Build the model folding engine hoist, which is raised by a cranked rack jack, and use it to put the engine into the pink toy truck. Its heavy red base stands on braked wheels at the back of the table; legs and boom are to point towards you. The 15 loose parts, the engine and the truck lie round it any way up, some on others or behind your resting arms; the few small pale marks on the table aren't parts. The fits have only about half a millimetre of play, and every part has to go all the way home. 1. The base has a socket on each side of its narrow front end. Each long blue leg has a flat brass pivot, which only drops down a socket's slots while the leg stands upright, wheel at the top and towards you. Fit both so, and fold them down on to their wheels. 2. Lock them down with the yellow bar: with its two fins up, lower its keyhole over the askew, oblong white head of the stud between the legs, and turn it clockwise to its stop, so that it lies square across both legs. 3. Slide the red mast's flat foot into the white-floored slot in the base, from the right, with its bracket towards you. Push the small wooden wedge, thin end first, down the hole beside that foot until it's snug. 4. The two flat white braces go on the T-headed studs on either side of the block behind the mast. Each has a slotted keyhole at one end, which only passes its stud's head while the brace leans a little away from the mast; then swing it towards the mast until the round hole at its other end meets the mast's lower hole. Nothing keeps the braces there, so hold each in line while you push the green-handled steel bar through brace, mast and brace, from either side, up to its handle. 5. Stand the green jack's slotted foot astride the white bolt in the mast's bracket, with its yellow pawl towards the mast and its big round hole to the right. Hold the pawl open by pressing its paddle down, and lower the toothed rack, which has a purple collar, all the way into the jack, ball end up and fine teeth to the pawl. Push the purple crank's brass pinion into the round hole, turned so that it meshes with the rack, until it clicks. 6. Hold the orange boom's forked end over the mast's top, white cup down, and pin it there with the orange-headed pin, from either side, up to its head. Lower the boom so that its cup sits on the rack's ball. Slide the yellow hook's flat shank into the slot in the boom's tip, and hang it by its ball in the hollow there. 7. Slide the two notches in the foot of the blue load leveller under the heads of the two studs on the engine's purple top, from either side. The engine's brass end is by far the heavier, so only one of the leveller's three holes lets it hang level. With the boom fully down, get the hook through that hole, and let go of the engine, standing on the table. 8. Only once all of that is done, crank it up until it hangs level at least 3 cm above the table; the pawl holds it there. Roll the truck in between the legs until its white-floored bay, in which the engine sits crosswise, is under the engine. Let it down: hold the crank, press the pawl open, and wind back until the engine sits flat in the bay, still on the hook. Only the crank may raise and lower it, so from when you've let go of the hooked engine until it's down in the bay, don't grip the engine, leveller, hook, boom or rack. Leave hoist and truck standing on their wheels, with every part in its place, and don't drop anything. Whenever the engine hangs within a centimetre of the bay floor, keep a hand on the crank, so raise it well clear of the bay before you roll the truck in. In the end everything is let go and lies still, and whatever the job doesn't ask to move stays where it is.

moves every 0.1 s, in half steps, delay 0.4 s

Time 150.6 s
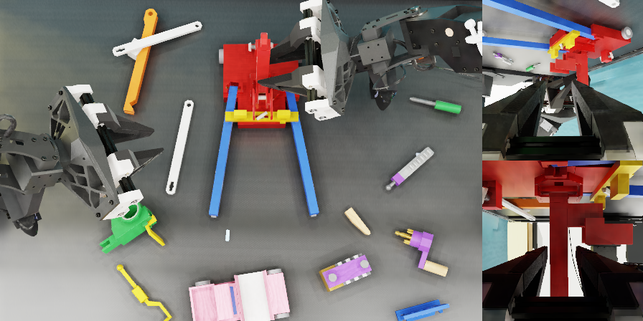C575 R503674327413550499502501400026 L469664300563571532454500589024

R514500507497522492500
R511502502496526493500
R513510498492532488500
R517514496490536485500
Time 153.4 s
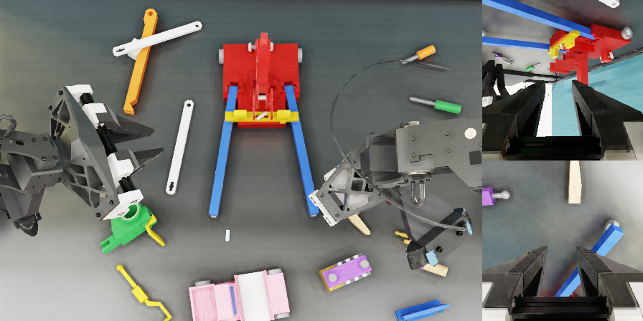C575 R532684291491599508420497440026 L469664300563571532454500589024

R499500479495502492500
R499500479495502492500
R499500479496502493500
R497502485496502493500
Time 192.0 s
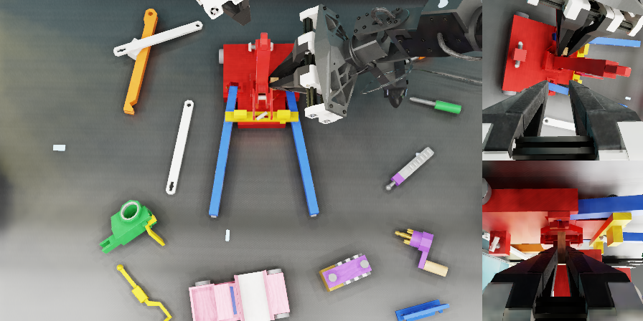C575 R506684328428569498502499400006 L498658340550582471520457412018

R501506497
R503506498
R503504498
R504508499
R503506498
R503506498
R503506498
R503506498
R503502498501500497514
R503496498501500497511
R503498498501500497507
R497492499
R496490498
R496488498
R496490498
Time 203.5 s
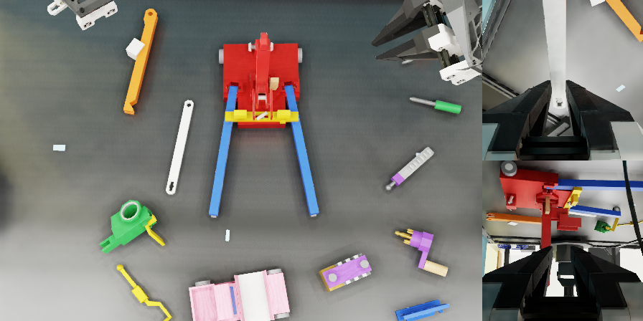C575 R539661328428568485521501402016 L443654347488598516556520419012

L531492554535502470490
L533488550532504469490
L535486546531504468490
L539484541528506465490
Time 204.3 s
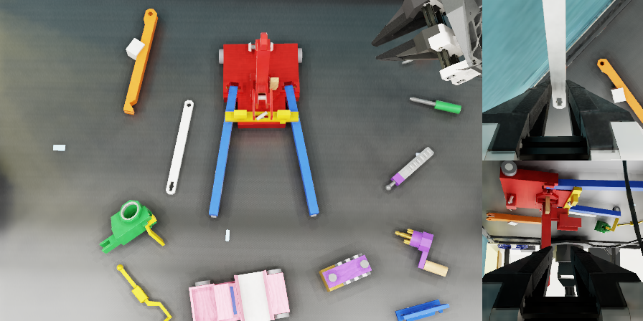C575 R539661328428568485521501402016 L452649364524581554568526431012

L553478504519522464490
L553480494516526466490
L555482486513528465490
L556490476508532468490
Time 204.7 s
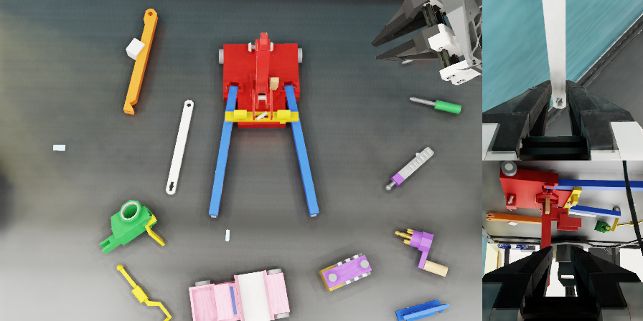C575 R539661328428568485521501402016 L460644368545564563568521430012

L558498472504532469490
L561508465499534469490
L560516461496536472490
L559528459491538475490
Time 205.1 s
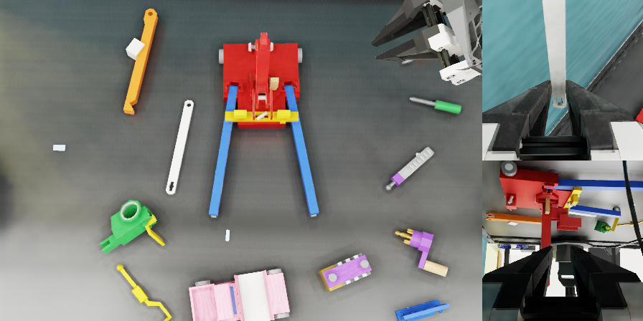C575 R539661328428568485521501402016 L469637366567544559561512422012

L560532456489538479490
L560544456485540484490
L563554457481540486490
L547538474486528490490
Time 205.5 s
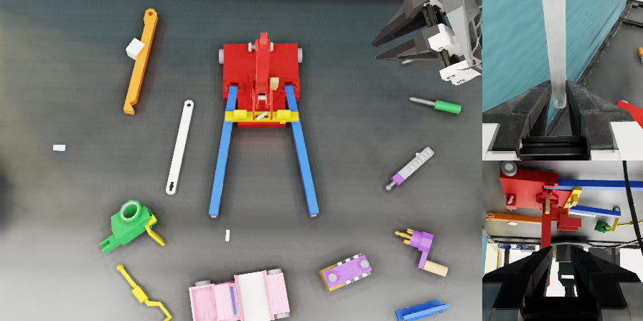C575 R539661328428568485521501402016 L479635359585528544545502411012

L544546483487522494490
L550558484485522495490
L553568482481524496490
L551572483482522498490
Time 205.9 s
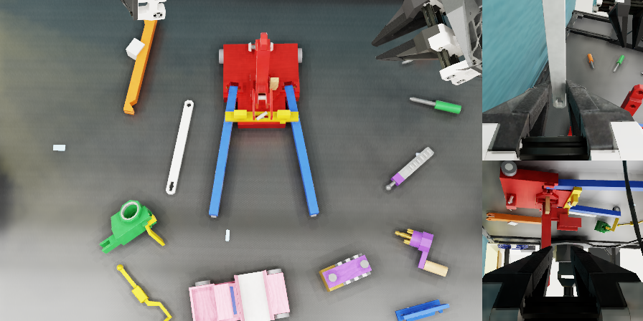C575 R539661328428568485521501402016 L489641351595522521524490403012

L551578486484518501490
L551582486485518503490
L538566489489514502490
L535564491492510503490
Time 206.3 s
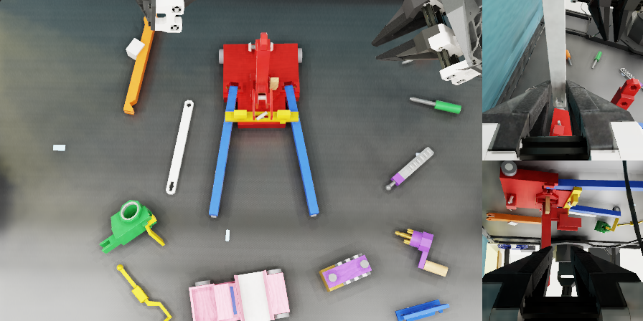C575 R539661328428568485521501402016 L496649348598520507512480403012

L533566495491508504490
L532566494491508504490
L528556491492508503490
L522540493496506501490
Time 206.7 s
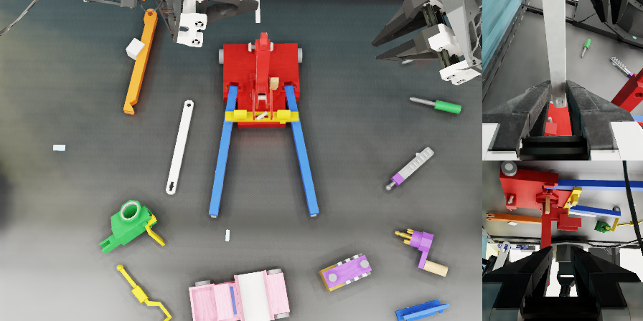C575 R539661328428568485521501402016 L502660347598522498504472404012

L519532492497504502490
L516532492
L514530493
L514528493498504501490
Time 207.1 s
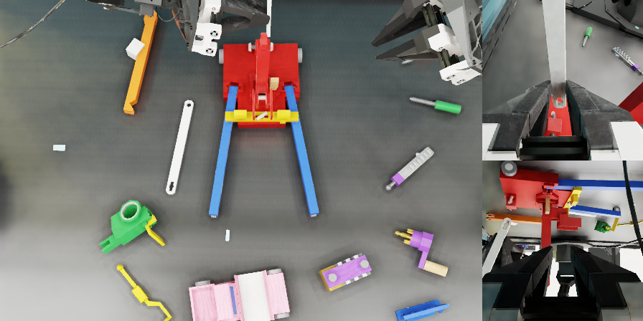C575 R539661328428568485521501402016 L506669347597524494502468405012

L514526496
L513526494498504501490
L512524492
L511522491
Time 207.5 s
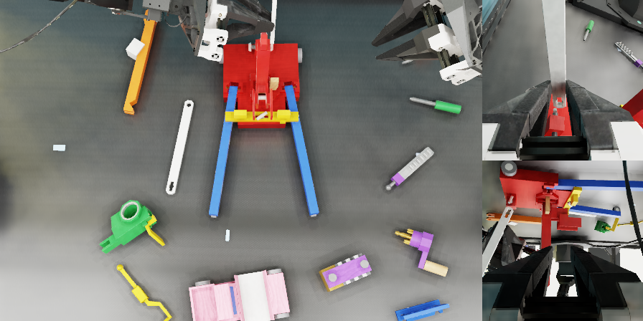C575 R539661328428568485521501402016 L507674347596525493502466406012

L508520490
L509512492
L507510493
L507510493
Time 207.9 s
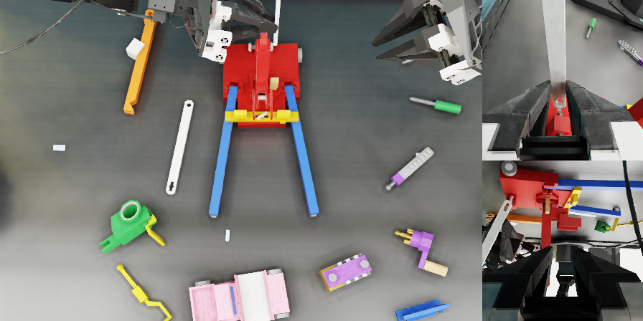C575 R539661328428568485521501402016 L509676347596526492501466406012

L506510494
L506504494
L503502498
hold
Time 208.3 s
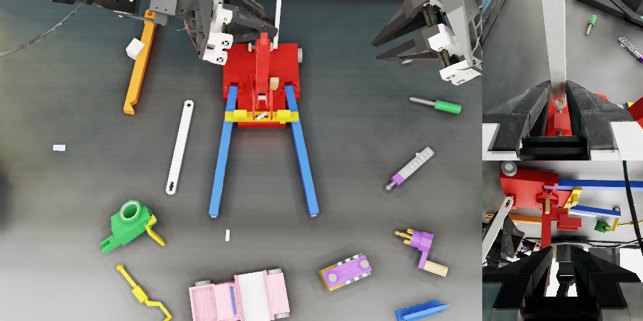C575 R539661328428568485521501402016 L509677347596526492501465406012

hold
hold
hold
L499506498
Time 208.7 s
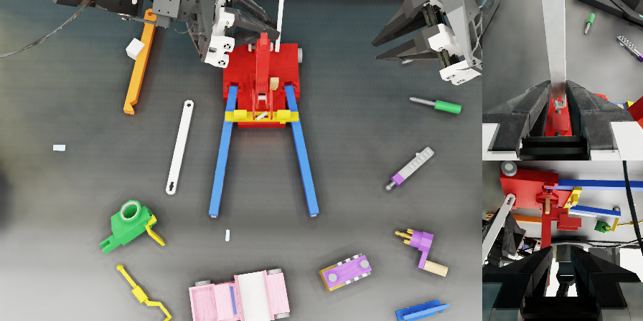C575 R539661328428568485521501402016 L509678346596526491500466406012

L497510499502498499490
L499508498
L497506499
L495506496
L495506496
L495506496
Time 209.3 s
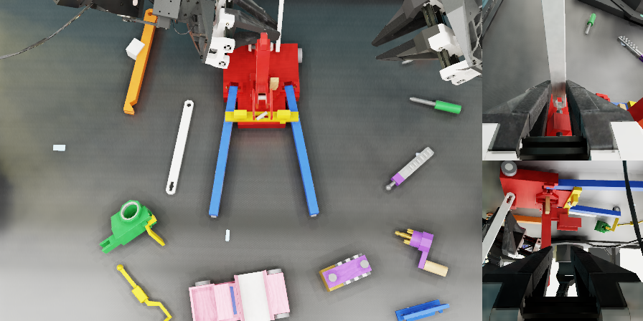C575 R539661328428568485521501402016 L510678346596525491500467406012

L495506496
L497506495
L498504497
hold
hold
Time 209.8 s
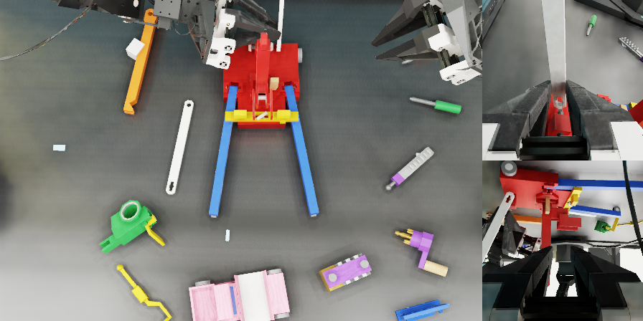C575 R539661328428568485521501402016 L510679346597524492500467406012

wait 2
L497500502
L496498501
L497498502
L497498502
L497496507
L498496504
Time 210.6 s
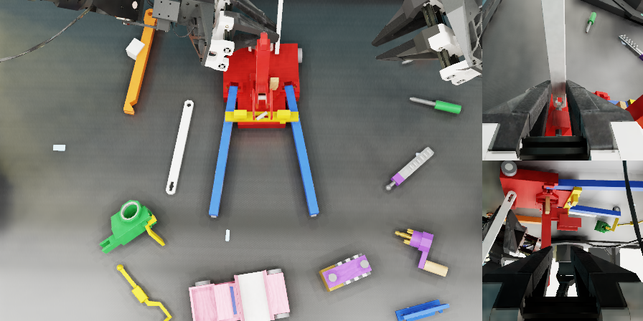C575 R539661328428568485521501402016 L509679346596525492501466406012

L498496504
L498496504
L499496506
L499494503
L498496504502500496490
L496498505
L496498505
L496502505
hold
L497502502
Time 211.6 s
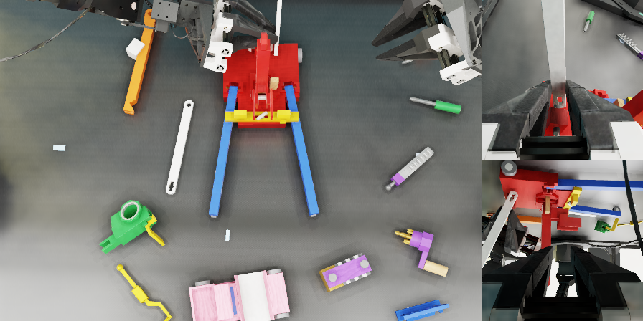C575 R539661328428568485521501402016 L509679345597524491500466406012

L495502503
L496502501
hold
L497500499
hold
